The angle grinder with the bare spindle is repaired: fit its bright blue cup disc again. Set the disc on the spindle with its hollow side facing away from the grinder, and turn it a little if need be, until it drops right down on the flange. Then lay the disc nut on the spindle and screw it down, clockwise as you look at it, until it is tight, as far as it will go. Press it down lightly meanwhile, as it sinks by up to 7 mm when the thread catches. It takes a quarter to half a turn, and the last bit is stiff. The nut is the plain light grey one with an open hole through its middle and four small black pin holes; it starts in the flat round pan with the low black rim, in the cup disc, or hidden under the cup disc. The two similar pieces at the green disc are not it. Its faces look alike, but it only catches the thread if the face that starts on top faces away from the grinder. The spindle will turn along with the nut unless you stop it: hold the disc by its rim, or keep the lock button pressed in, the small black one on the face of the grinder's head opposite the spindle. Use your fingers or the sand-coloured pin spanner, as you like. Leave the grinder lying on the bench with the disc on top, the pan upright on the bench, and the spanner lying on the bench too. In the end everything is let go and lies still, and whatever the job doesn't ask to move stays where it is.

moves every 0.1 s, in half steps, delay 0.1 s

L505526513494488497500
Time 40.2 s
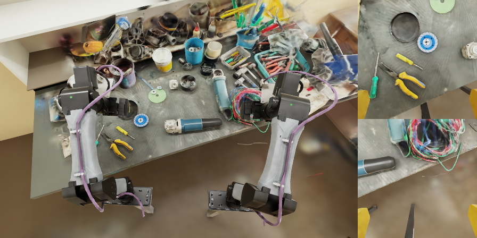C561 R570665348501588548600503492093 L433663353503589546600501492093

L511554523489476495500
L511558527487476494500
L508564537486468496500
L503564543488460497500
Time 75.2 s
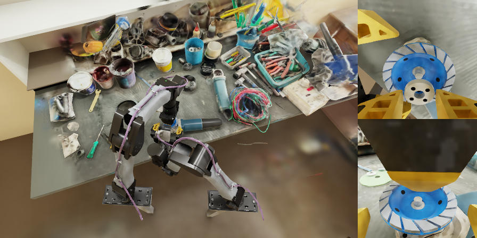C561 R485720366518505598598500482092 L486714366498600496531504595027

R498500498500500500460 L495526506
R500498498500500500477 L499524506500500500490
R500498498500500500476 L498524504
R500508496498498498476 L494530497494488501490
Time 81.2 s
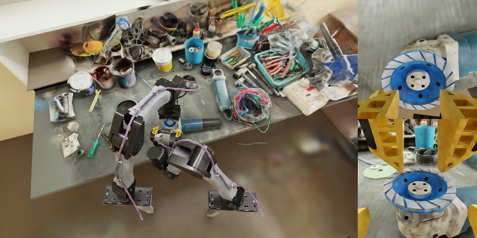C561 R484723361514506599599496486092 L485713367496600500599504488038

R498476482503496506500 L485448470
R498472486505498509500 L488450479
R497468488505498511500 L492458485
R496466485505498511500 L495470491
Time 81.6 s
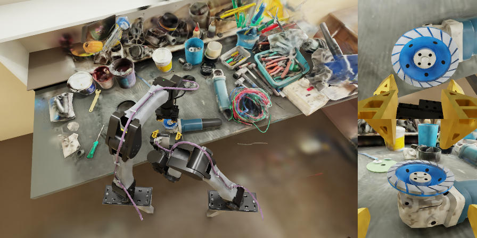C561 R483723359512507599599495488092 L483709363495600498599505488038

R496466483505496511500 L499478494
R496466479505496511500 L500482498
R496466479505496511500 L502482500
R496466479505496511500 L502482500505500494500
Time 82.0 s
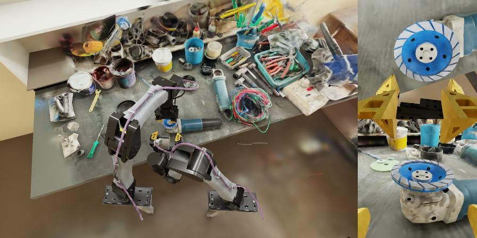C561 R483723357510507599599495491092 L483708362495600498599505488038

R498466486505498511500 L502482500505500494500
R499468492505500511500 L502484500
R500468496505502511500 L502488500
R502468498505502511500 L502496500
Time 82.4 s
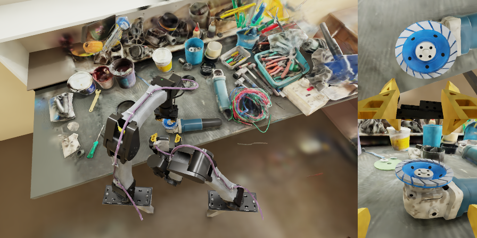C561 R482723355508507599600494493092 L483706362496600500599504488038

R500468498505502511500
R500468496505502511500
R502474498505502509500
R502484496503502506500
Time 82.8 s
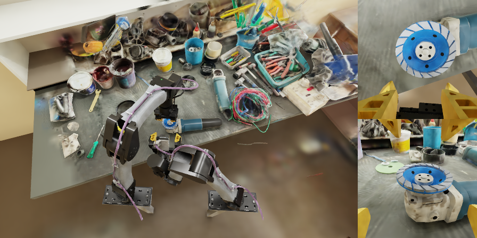C561 R481720355507506600600498493092 L483705362496600500599504488038

R504496498
hold
hold
hold
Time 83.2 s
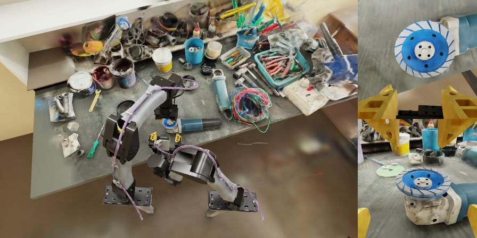C561 R482719355508505600600500492092 L483705362497600500599503488038

hold
hold
hold
hold
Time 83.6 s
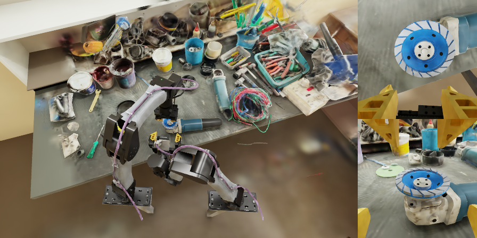C561 R482719355508505600600500492092 L483705362497600500599503488038

hold
hold
hold
hold
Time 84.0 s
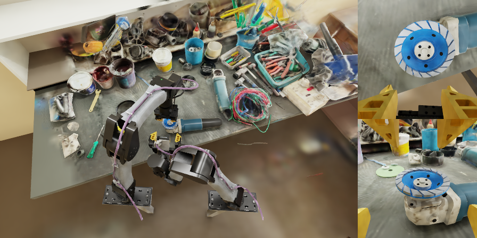C561 R482719355508505600600500492092 L483705362497600500599503488038

hold
hold
hold
hold
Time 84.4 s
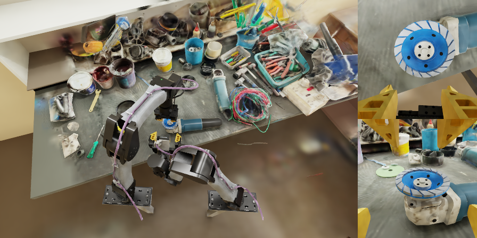C561 R482719355508505600600500492092 L483705362497600500599503488038

done
